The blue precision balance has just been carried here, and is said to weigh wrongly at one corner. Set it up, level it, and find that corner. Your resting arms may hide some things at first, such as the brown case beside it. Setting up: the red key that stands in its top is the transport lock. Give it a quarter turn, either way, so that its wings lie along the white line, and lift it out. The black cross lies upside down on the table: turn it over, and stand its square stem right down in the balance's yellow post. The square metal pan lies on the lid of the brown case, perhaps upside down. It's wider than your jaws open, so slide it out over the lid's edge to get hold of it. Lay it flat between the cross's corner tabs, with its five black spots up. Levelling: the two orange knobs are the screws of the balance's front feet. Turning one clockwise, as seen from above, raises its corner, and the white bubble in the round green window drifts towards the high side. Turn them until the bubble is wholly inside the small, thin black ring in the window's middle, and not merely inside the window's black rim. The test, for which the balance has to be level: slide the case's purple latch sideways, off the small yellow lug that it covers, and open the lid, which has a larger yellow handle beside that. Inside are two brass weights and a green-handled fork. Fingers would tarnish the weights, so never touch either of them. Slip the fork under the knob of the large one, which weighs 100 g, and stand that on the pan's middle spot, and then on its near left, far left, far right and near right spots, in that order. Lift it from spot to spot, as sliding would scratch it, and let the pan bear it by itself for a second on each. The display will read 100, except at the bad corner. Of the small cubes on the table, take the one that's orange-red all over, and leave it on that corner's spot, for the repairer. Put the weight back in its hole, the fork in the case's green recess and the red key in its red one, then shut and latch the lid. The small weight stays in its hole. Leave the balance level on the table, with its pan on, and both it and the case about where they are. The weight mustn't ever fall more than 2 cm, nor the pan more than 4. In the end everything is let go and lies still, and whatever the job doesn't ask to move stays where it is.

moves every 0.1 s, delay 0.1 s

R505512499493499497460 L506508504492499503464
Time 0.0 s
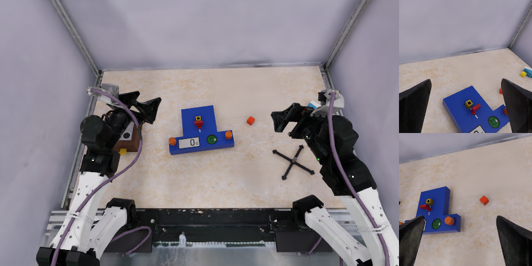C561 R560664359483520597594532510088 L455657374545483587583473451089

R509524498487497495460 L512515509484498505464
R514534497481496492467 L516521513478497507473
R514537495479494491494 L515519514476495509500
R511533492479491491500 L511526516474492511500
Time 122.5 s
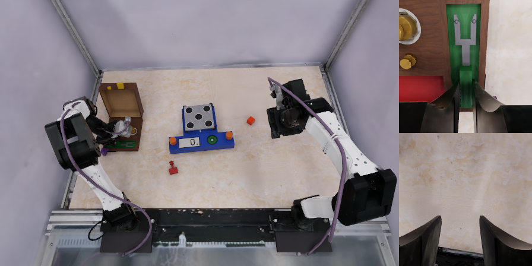C561 R564708363493590542598498522046 L403739374545589500500500400013

L502451491501477502490
L504459488501473501490
L506471485500471500490
L507485482499470498490
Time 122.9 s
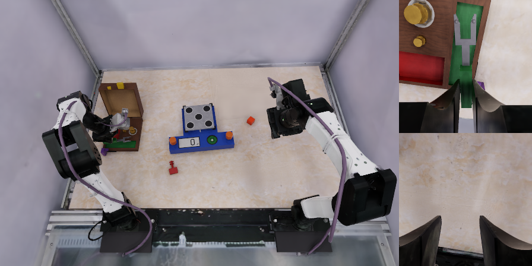C561 R564708363493590542598498522046 L403728372542591509519501402013

L506492485500469498490
L504494492503468499490
L503495496505468499490
L502498499506468500490
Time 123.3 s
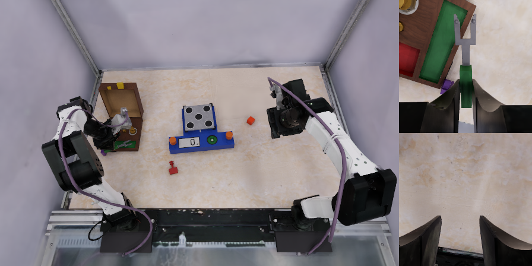C561 R564708363493590542598498522046 L406727363539591514545495411013

L501500501506468500490
L500502504507468500490
L499503506507468501490
L499504509508468502490
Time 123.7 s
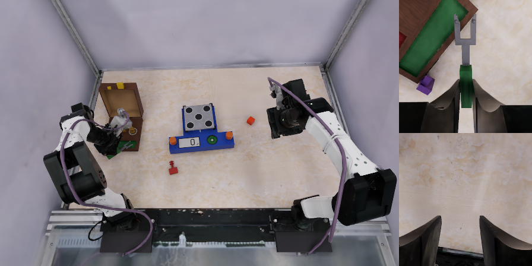C561 R564708363493590542598498522046 L408729359534591524568494427013

L499504511508469503490
L498504515509469504490
L499503518509469504490
L499503524509472504490
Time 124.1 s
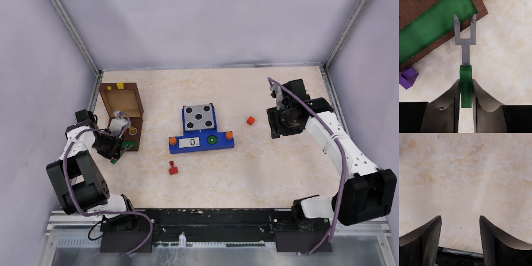C561 R564708363493590542598498522046 L410733357524591532586495450013

L498502529509476504490
L497500531510482504490
L497498530509488504490
L497498526507492503490
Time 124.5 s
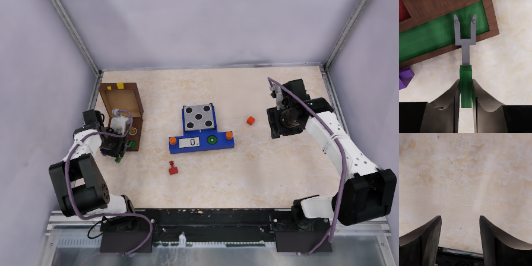C561 R564708363493590542598498522046 L412735360515591539595498468014

L497498524506495502490
L496496521506497502490
L496493524507498502490
L496491526508499503490
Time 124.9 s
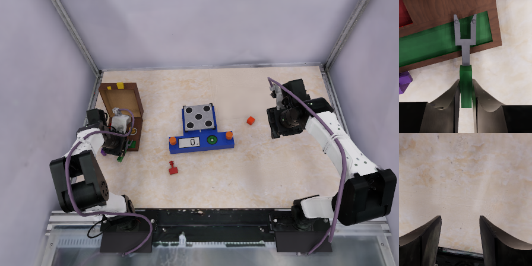C561 R564708363493590542598498522046 L412737362513592538596498473014

L497491529508500503490
L496490528508500503490
L495489526508500503490
L495489523508500503490
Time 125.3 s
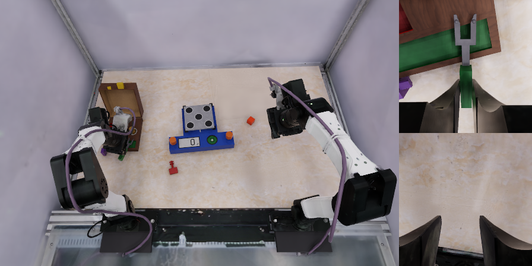C561 R564708363493590542598498522046 L413737364512592538596498473014

L495489522508500503490
L495489522508500503490
L495489522508500502490
L495490519508500502490
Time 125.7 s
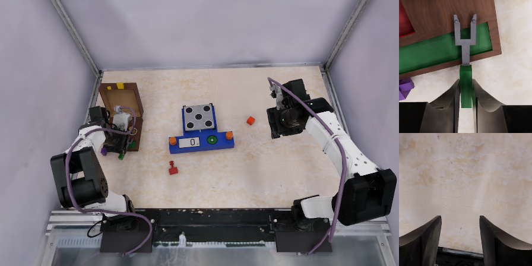C561 R564708363493590542598498522046 L413737365512591539596499474014

L496494513506500502490
L498498506
hold
hold
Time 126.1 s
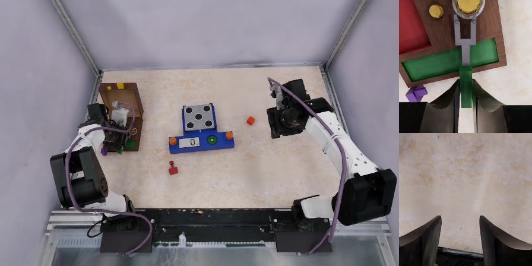C561 R564708363493590542598498522046 L412735370510589545596502474014

L501501498
L501501498
L501501498
L501501498
L501501497
L501501498
L501501498
L500501498
L500501498
L500501498
L500501498
L500501498
L500501498
L500500498
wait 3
L502500501
L503501503499501499490
L504501506
L505500510
L504500510
L503500513
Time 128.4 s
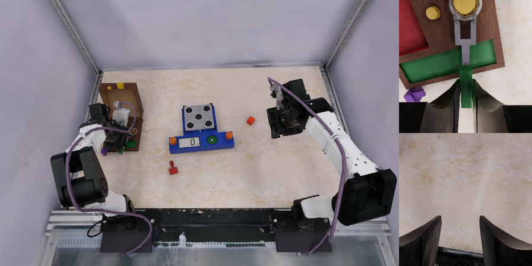C561 R564708363493590542598498522046 L413735370511589544596502473014

L501498515
L501498515
L502498516
L502498516
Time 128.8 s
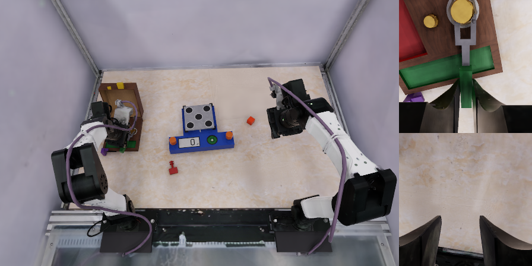C561 R564708363493590542598498522046 L414736372511589543596501473014

L501497516
L500497514
L500497512
L500498510
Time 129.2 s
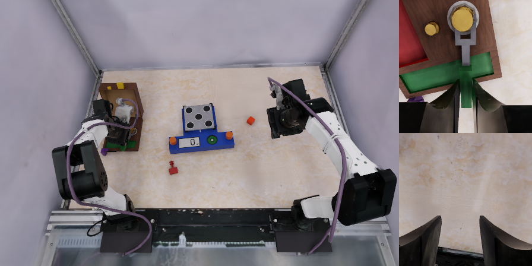C561 R564708363493590542598498522046 L414736373511590543596501473014

L500498510
L500498510
L499498509
L500498508
L500499504
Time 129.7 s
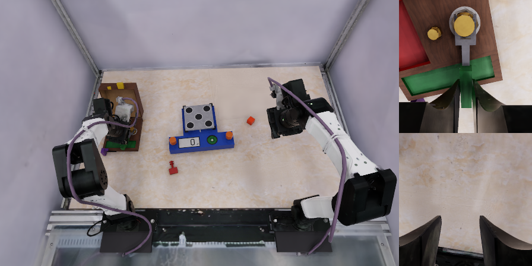C561 R564708363493590542598498522046 L414735375511589543596501473014

L500499502
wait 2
L499495500
L499490500
L500484499
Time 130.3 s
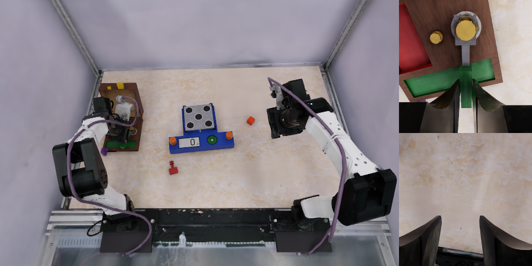C561 R564708363493590542598498522046 L414735376511589544596502473014

L500481497
L500476497
L500472498
L509463499501503501490
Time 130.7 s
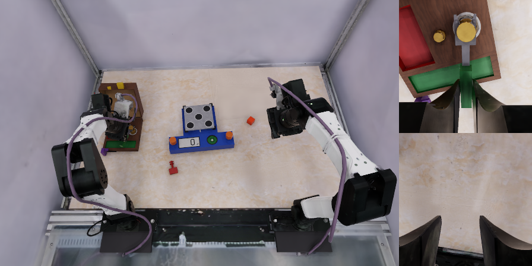C561 R564708363493590542598498522046 L414731377511590543596501473014

L519455500501507501490
L531454501501511501490
L538458502501513500490
L533469498500511500490
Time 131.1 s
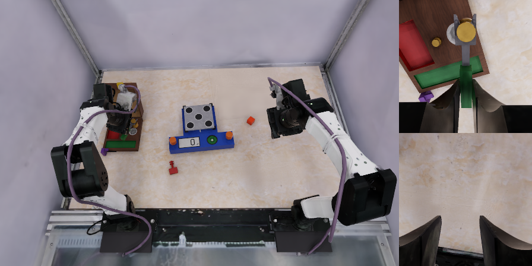C561 R564708363493590542598498522046 L420721380514590542594502466014

L534476496499510500490
L535478496499510500490
L532480498499508500490
L535482501500509500490
